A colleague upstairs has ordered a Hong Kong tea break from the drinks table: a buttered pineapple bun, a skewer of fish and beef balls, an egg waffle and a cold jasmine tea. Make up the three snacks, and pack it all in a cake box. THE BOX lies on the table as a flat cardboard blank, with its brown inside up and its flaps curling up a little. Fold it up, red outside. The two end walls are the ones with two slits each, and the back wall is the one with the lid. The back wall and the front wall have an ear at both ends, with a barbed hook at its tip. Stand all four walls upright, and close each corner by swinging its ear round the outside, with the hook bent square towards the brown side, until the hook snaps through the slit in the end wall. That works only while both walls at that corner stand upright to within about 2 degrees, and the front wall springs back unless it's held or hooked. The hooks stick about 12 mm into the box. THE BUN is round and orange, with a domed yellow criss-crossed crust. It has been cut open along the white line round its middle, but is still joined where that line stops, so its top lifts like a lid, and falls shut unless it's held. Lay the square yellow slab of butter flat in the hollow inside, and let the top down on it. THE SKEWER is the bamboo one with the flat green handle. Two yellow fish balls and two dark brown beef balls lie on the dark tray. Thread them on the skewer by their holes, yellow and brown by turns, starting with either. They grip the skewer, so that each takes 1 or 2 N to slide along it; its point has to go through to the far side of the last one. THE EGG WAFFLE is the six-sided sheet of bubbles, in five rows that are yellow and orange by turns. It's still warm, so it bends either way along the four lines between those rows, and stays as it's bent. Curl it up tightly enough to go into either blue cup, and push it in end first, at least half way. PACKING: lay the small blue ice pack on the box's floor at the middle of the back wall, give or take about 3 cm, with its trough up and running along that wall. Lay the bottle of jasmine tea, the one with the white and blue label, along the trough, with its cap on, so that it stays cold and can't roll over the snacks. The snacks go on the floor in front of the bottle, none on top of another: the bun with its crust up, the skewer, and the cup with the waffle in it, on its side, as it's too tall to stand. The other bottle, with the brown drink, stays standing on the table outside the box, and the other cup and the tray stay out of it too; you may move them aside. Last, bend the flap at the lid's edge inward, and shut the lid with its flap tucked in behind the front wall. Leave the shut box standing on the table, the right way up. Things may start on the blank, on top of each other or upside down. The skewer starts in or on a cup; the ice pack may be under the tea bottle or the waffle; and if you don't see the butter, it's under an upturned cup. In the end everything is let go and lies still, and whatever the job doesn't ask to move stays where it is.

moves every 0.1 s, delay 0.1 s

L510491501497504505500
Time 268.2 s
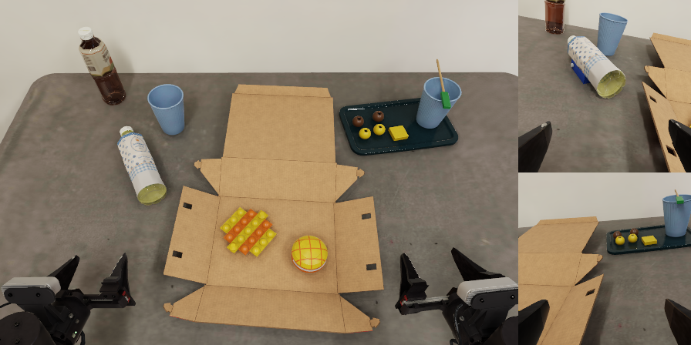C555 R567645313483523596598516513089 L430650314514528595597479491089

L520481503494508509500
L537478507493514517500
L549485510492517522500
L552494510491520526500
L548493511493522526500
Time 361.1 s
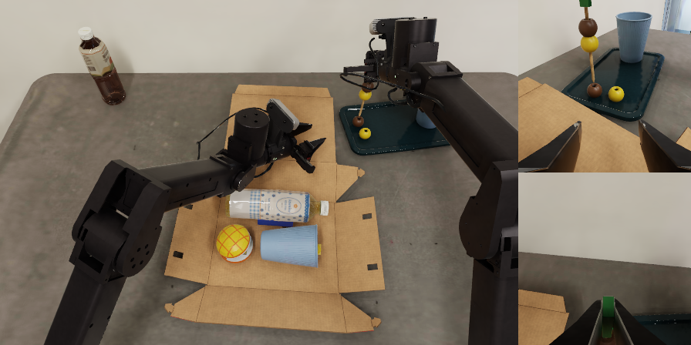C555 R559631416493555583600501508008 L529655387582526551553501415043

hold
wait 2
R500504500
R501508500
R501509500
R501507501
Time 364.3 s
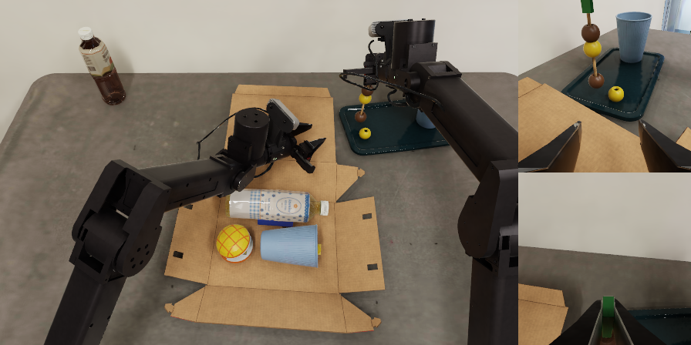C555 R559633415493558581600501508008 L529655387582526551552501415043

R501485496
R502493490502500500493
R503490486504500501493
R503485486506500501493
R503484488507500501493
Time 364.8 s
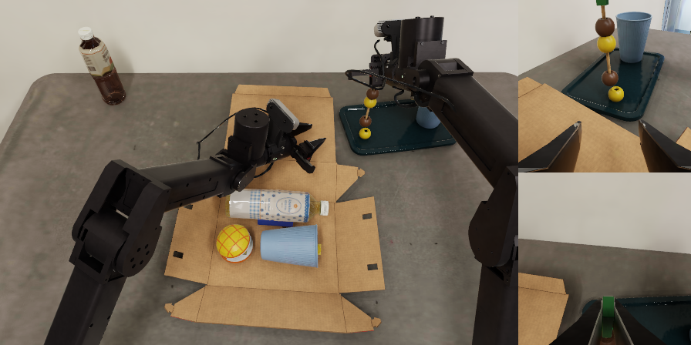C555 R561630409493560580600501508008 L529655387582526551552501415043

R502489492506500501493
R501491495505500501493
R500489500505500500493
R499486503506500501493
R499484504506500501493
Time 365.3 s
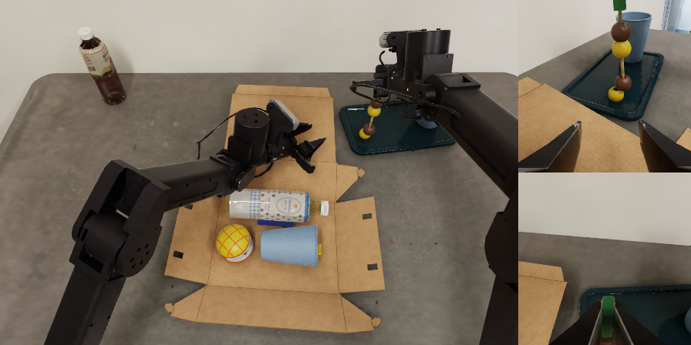C555 R562632405494560580600501507008 L529655387582526551552501415043

R498485504505500501493
R498485503505500500493
R499485503505500500493
R498487503504499500493
R498493502
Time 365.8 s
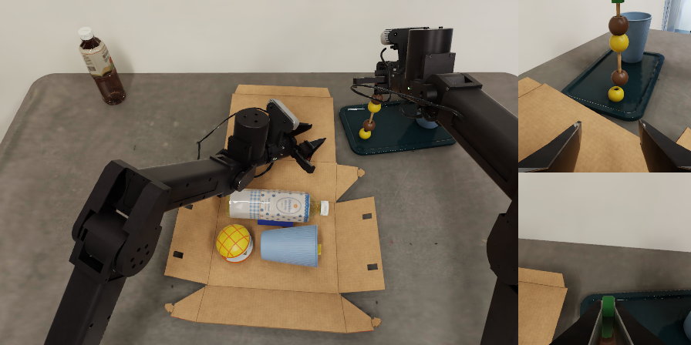C555 R562629405494557582600501507008 L529655387582526551552501415043

R499497501
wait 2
R499502501
R498505501
R498508501
R498512501
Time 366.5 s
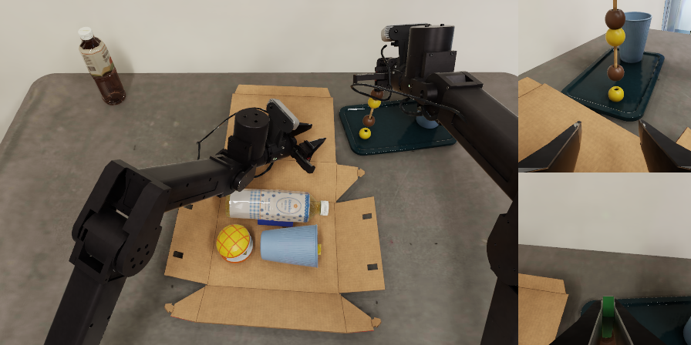C555 R562628406493555583600501508008 L529655387582526551552501415043

R499512501
R500510500
R500507500
R501505500
R501504500
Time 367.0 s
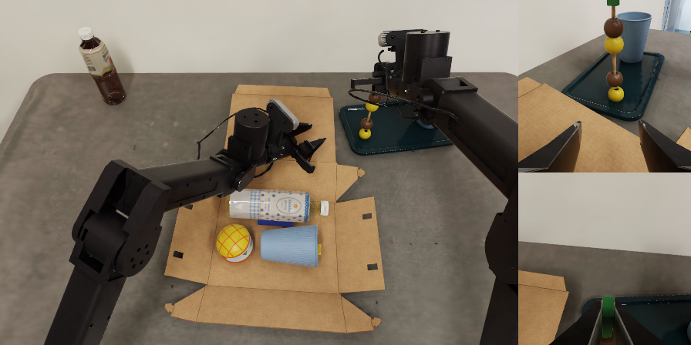C555 R561630406493555583600501508008 L529655387582526551552501415043

R500505499
R500505499
R501505500
R501503500
hold
hold
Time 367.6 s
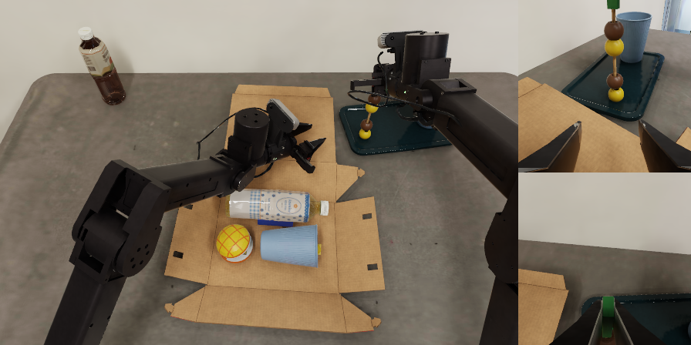C555 R561631406493556583600501508008 L529655387582526551552501415043

hold
R501502499
R502504499
R502502499
hold
hold
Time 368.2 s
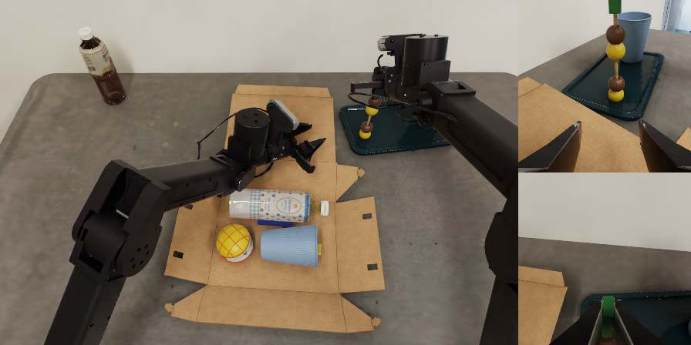C555 R562633406493556582600501508008 L529655387582526551552501415043

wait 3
R500500500
R500502500
R500505500
R499507500
R500511499
R500514499
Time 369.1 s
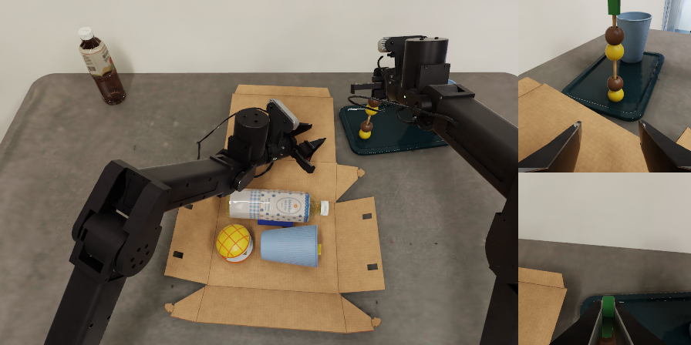C555 R562633406493555583600501508008 L529655387582526551552501415043

R500514499
R500514500
R500514500
R500514499
R500511499
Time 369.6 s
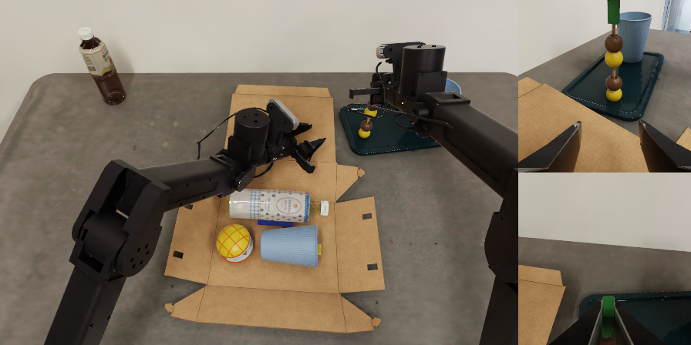C555 R562636406493554584600501508008 L529655387582526551552501415043

R500509499
R500509499
R500508499
R500508498
R500509498
R500508499
R500507499
R500506498
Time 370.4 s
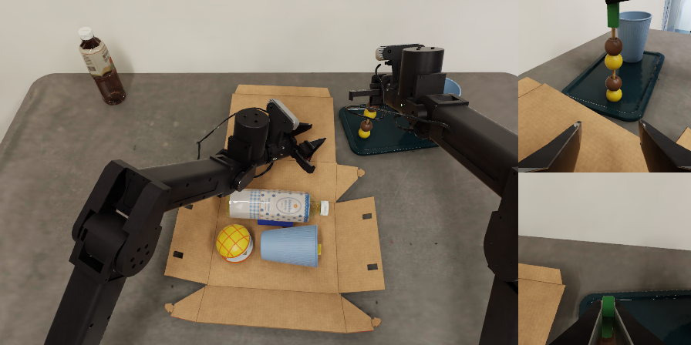C555 R562637406493554584600501508008 L529655387582526551552501415043

R500503498
R500502498
R500502498
R500502498
R500502499
R500501499
hold
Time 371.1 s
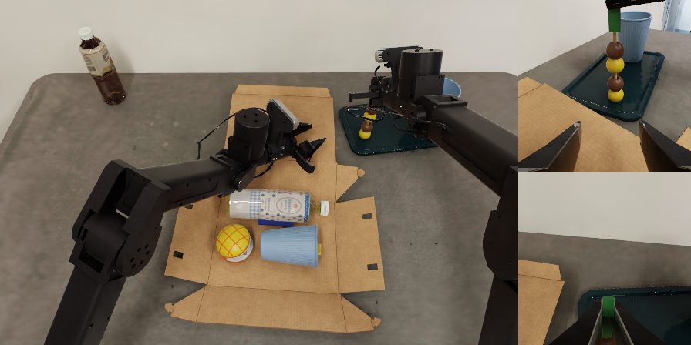C555 R562639406493555583600501508008 L529655387582526551552501415043

hold
R500498500 L501492501503500494486
R500495500 L503483502507500489486
R500485500 L503478502510500485477
R500474500 L503477502510500485484
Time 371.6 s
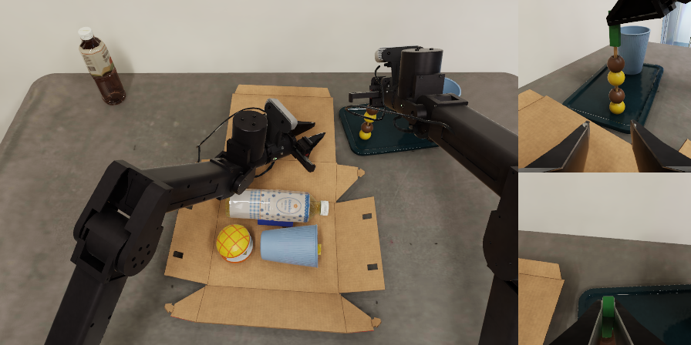C555 R562639406493556582600501508008 L529652388583520552553502415031

R499464501 L502485501506500490492
R499455504505500501493 L501493500502500495500
R497451504506496501493
R495452502506491501493
R480453494505482500493
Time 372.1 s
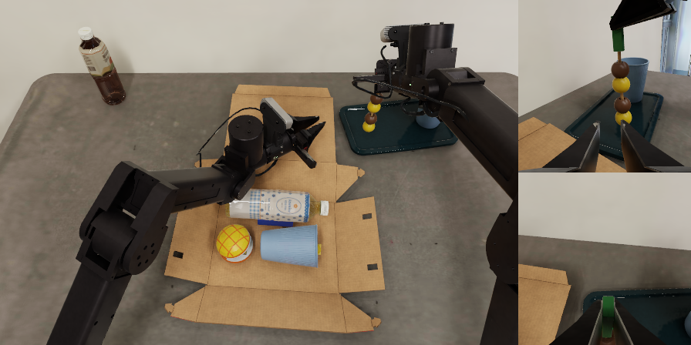C555 R561627404491559580599502510008 L530646388585503553553502415016

R466453487505474500493
R453456481505468500493
R449460478505466500493
R454466479505472500493
R460471483505477500493
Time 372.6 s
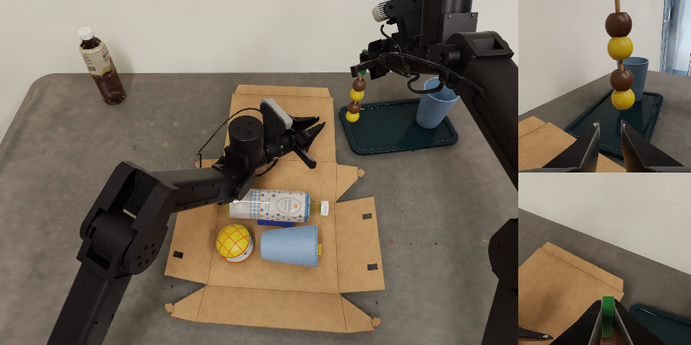C555 R545611396459559570587503548008 L530647388585504553553502415016

R470478488504485500493
R477481491504489501493
R487485497505494501493
R494487501505497501493
R498488504505499501493
